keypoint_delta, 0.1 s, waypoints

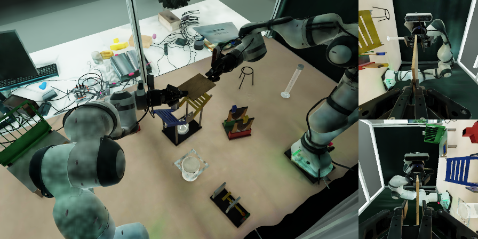R 135 743 811, -74 0 -67, 0 100 1, 35. L 25 747 708, 98 0 18, 0 -100 0, 5. Camera 1154, 0 80 60, 100 0 0

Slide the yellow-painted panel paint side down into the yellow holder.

R498506498498494500498503500 L500498501500510500500499500
